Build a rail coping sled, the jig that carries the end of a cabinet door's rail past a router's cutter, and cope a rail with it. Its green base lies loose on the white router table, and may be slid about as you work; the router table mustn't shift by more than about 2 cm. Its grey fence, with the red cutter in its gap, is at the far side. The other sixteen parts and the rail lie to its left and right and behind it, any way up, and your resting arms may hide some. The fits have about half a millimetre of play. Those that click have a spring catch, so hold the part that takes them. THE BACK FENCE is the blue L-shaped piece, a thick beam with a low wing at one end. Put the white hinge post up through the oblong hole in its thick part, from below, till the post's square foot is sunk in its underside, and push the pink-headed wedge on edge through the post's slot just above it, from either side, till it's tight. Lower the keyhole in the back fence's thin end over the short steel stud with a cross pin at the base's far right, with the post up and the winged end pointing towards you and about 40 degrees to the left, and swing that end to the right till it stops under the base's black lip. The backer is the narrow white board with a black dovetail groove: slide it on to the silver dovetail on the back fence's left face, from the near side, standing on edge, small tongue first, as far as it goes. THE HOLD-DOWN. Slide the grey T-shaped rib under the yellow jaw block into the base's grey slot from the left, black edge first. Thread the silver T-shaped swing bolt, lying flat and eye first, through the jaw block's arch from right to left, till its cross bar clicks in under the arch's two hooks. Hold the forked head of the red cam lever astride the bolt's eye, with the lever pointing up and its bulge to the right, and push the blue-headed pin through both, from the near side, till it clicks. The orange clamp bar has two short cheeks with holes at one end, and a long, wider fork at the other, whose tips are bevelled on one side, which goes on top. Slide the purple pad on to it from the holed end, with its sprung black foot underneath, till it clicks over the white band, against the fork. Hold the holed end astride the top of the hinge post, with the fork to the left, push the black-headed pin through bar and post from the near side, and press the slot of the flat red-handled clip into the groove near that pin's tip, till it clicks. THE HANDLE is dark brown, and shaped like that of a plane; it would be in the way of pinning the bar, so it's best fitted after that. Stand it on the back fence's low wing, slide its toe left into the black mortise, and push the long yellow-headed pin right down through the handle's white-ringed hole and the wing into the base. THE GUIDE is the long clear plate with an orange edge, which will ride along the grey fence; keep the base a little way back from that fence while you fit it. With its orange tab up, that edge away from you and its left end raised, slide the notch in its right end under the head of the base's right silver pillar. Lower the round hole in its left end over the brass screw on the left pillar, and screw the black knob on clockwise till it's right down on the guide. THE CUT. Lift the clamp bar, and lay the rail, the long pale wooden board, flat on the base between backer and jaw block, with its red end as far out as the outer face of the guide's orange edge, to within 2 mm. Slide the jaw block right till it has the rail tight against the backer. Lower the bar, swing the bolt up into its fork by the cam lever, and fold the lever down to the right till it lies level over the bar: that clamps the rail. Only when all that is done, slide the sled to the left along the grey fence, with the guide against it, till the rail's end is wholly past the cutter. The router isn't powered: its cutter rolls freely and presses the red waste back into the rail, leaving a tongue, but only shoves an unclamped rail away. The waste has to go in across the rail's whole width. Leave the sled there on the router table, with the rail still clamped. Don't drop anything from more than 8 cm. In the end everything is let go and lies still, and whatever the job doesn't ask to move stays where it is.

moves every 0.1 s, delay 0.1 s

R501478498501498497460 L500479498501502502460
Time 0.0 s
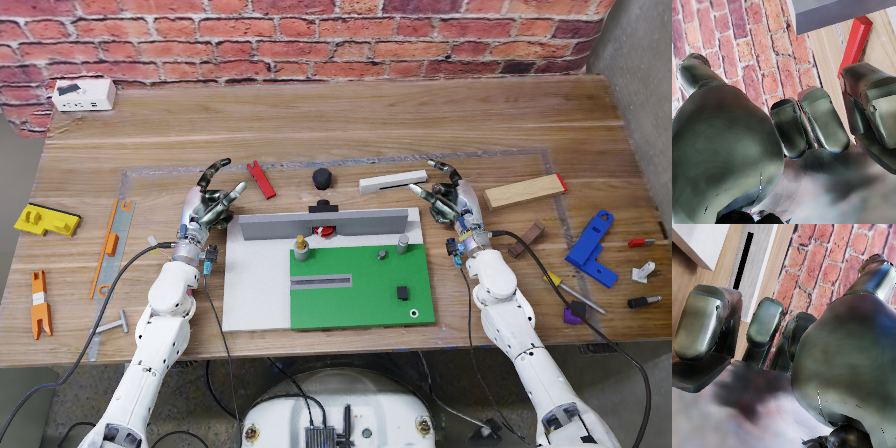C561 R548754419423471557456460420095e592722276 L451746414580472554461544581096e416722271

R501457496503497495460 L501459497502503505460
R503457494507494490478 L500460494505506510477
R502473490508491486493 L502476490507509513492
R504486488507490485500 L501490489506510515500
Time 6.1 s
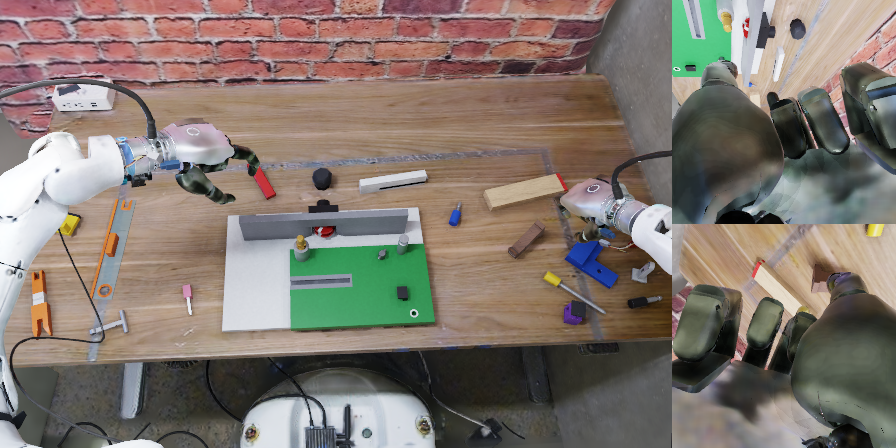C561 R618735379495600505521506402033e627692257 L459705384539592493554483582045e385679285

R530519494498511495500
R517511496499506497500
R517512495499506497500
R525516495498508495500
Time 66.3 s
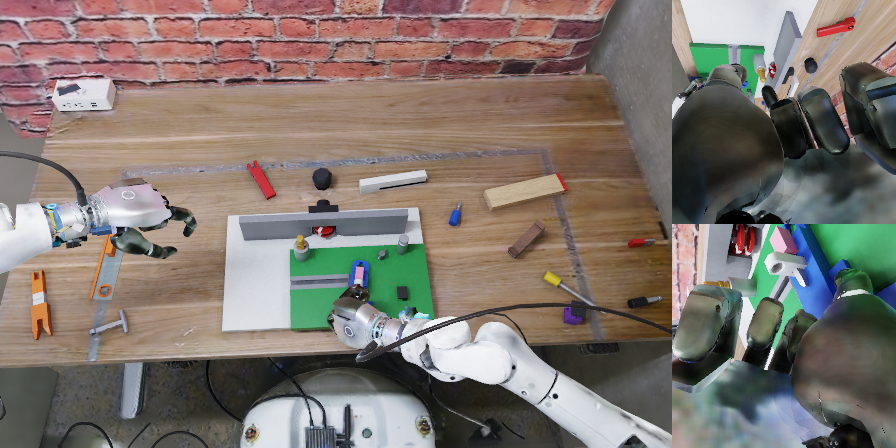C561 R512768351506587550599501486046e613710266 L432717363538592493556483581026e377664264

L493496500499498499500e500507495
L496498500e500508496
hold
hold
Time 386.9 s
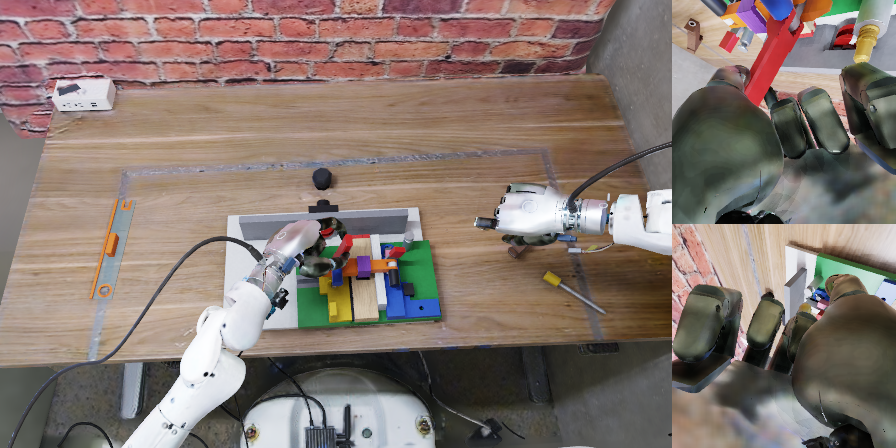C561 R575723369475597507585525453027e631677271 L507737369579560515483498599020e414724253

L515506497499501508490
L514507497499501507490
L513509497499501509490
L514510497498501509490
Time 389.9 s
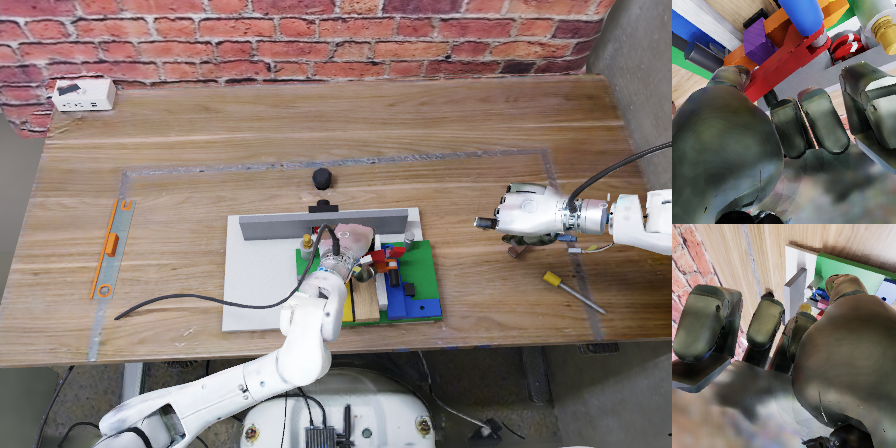C561 R575723369475597507585525453027e631677271 L519750369539591513487492599020e427722283

L500507502500499505490
L500508502500500506490
L500508502500500506490
L500505502500499504490
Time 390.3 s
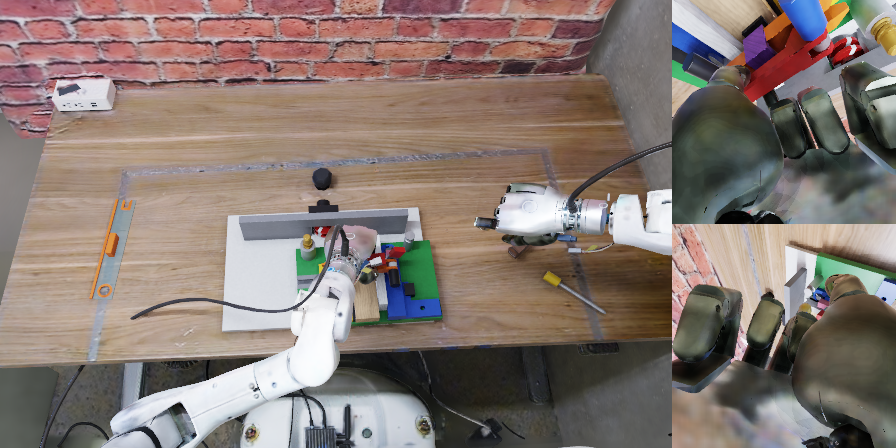C561 R575723369475597507585525453027e631677271 L520753369532594512488492599020e431723284

L500501502e506503497
L499499502e504503495
L499499502
L498499502
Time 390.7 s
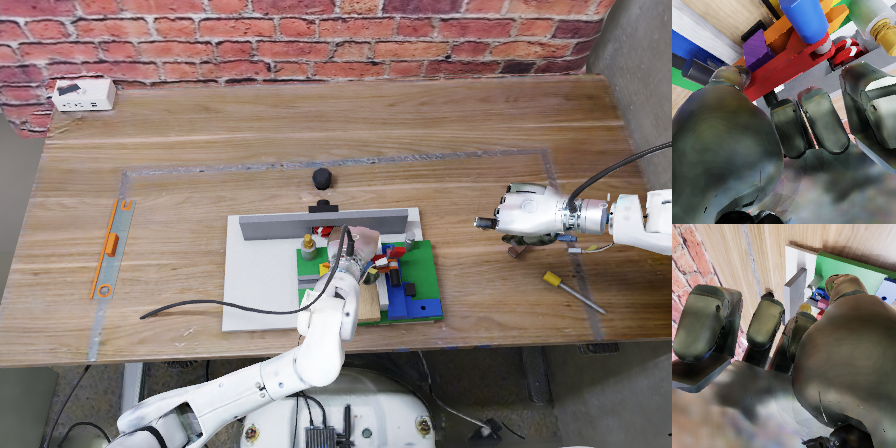C561 R575723369475597507585525453027e631677271 L520754369530595512488492599020e433723284

L498499502
L498499502
L498499502
L498499502
L499500502
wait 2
L499500501500500500520
L499500501500500500520
L499500501500500500514
hold
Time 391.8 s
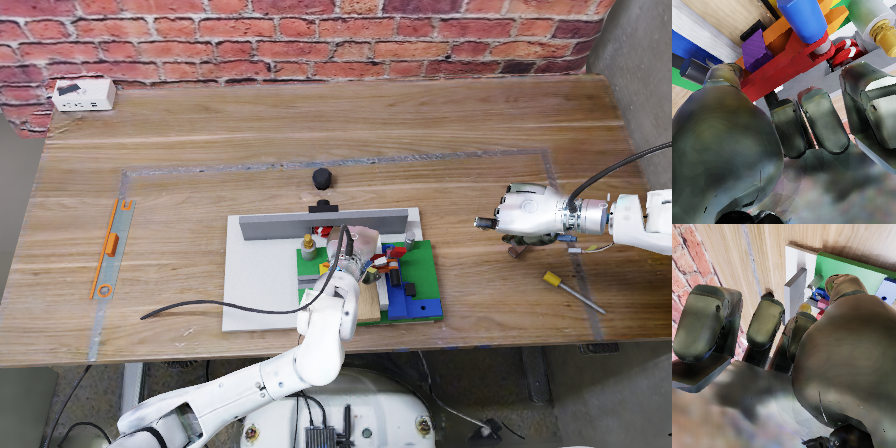C561 R575723369475597507585525453027e631677271 L520754369530595512487492599033e433724283

hold
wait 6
R508511505502504496509
R517522510503507493509
R518525509502507492500
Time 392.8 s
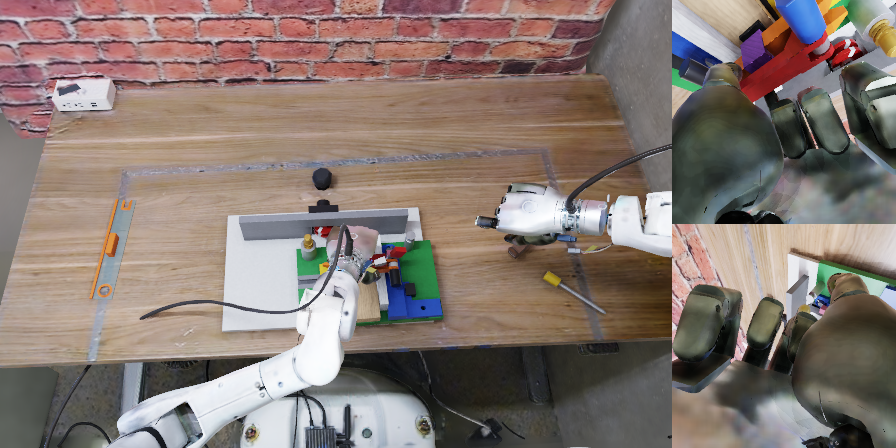C561 R577726371479597509584523451033e630679270 L520754369530595512487492599034e433724283

R518523510502508492500
R519524511503508492500
R518525509502508492500
R518525510502508492500
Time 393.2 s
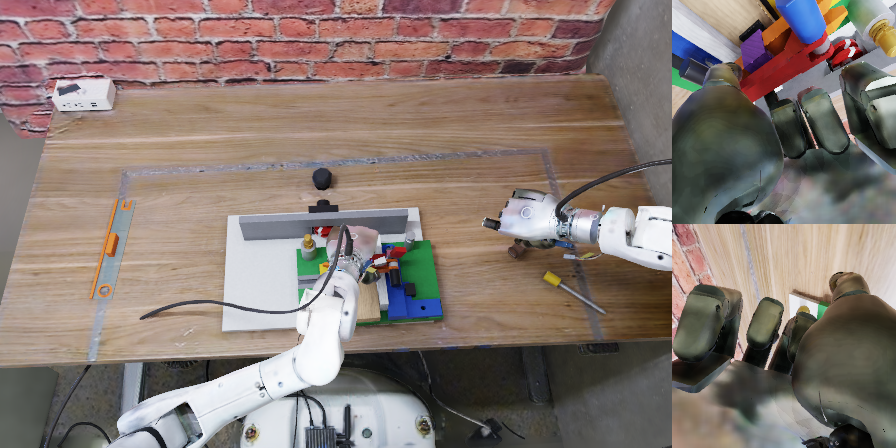C561 R585736376492599515580515442035e629684267 L520754369530595512487492599034e433724283

R518525511503508492500
R517525509502507493500
R516526509502507492500
R518526510502508492500
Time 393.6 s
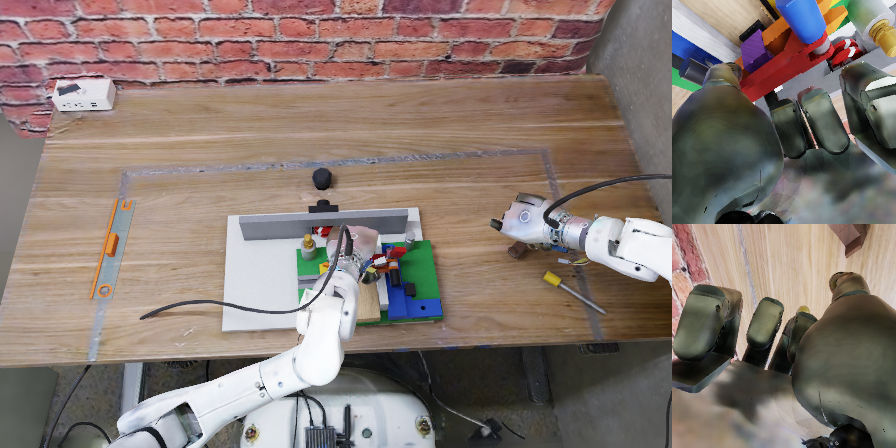C561 R594746381506598519574509434035e628689264 L520754369530595512487492599034e433724283

R514525508501507493500
R508516504500504496500
R505512504501503497500
R509511506502504496500
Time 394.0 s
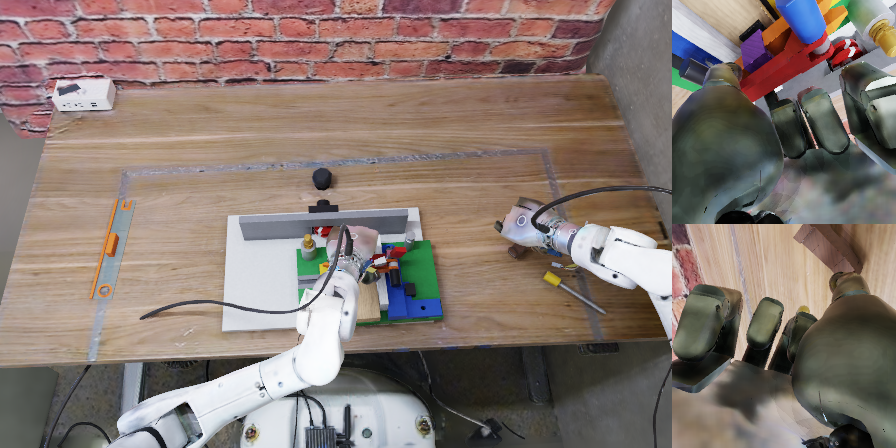C561 R599754385516597520569504428035e626693264 L520754369530595512487492599034e433724283

R507512504501503496500
R505511503500502497500
R505508503500502498500
R505506503501503498500
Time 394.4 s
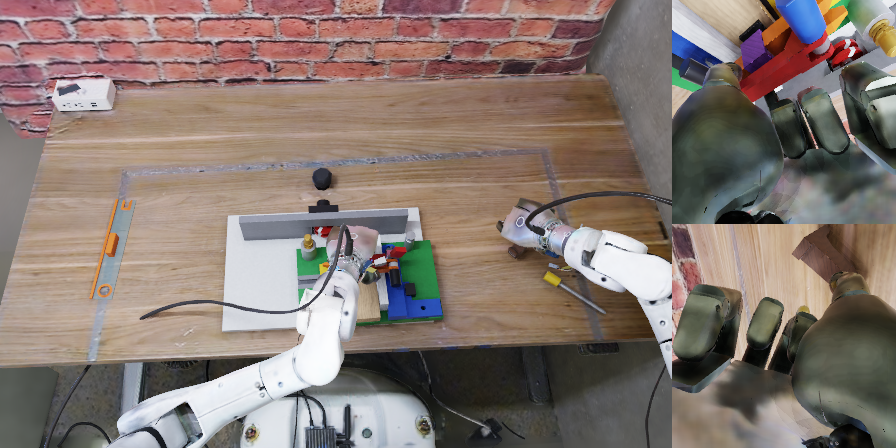C561 R602758387521595521566502425035e625695264 L520754369530595512487492599034e433724283

R505506503501502498500
R503507502500502498500
R503507502
R503505502501501498500
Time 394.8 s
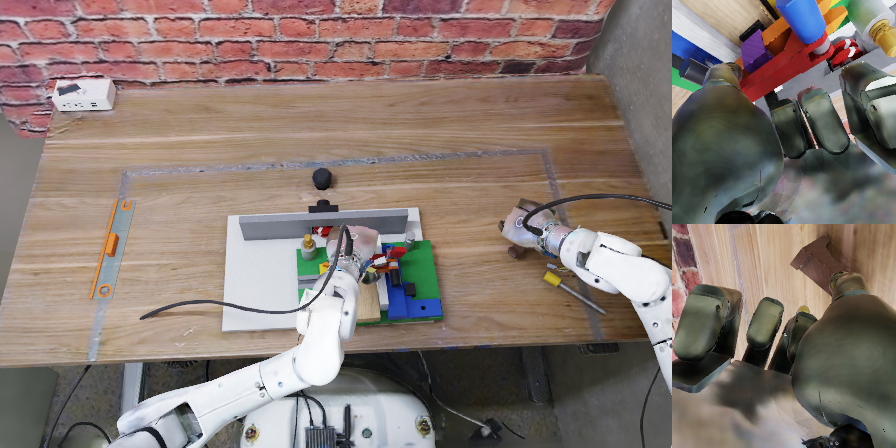C561 R604761388525595521564501423035e624696264 L520754369530595512487492599034e433724283

R502502501
hold
hold
hold
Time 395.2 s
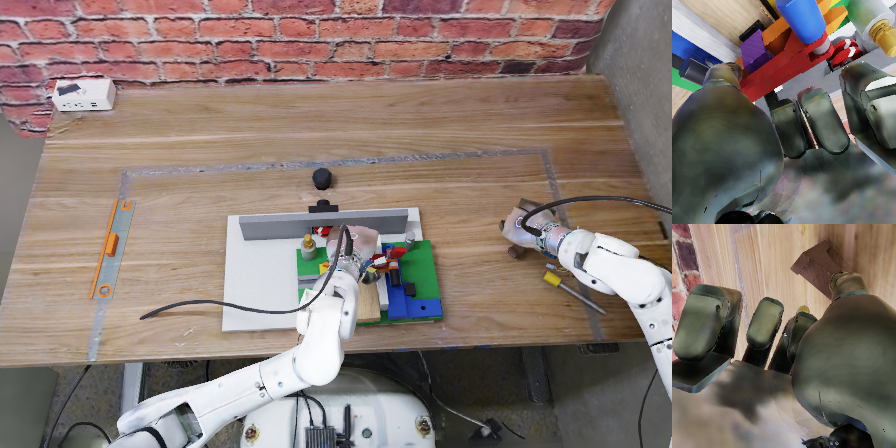C561 R605761388526594522563500423035e624697264 L520754369530595512487492599034e433724283

hold
R502510502
R505518504
R506521503
R504516503
R503512503
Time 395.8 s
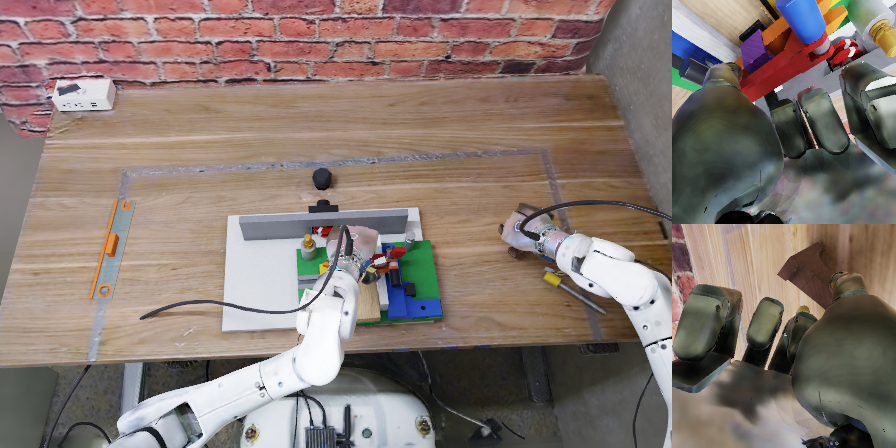C561 R606768389526594522564500423035e623698265 L520754369530595512487492599034e433724283

R503509503
R503508503
R502506502
R502506502
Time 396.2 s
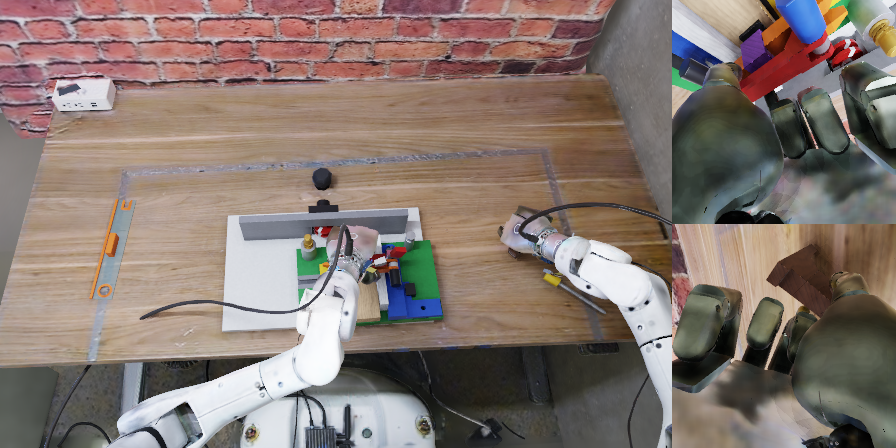C561 R607772390526594522563500423035e622699266 L520754369530595512487492599034e433724283

R503506502
R503506502
R502504502500501500464
R501501501500501500464
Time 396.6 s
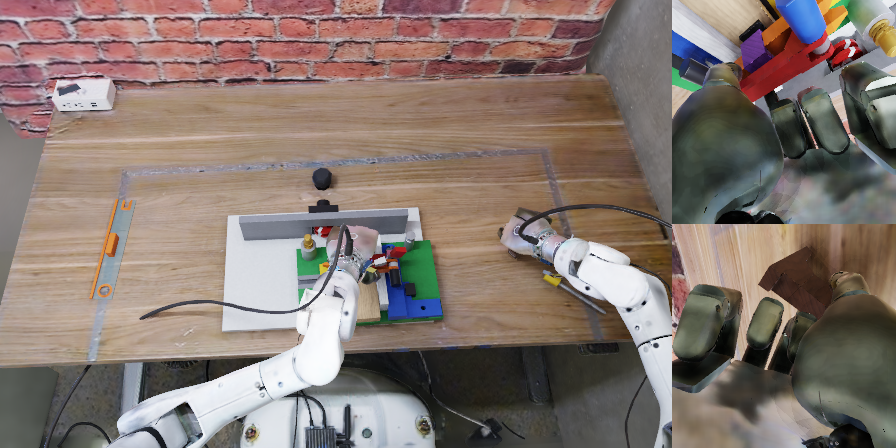C561 R608774391526594522563500423027e622700266 L520754369530595512487492599034e433724284

R501499501500500500485
R501499501500500500485
R501499501500500500485
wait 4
L498477499
L495455498
L498462501
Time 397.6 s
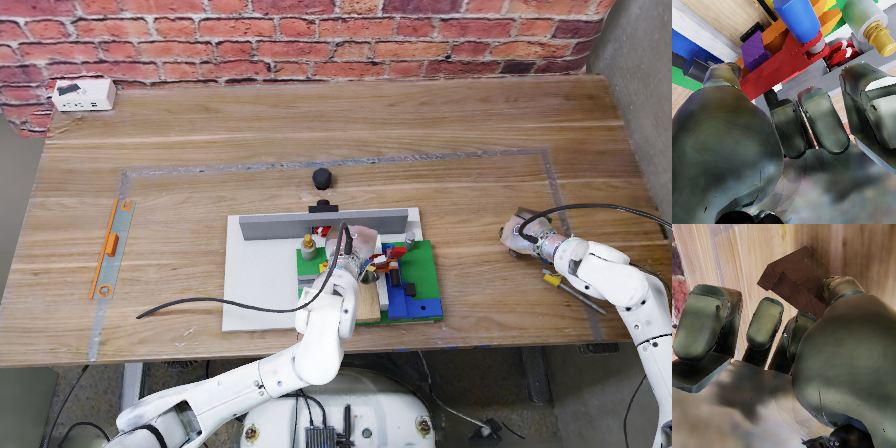C561 R608774391526594522563500422019e621700267 L519749368529595510488493599034e432723285

L500485503
hold
hold
hold
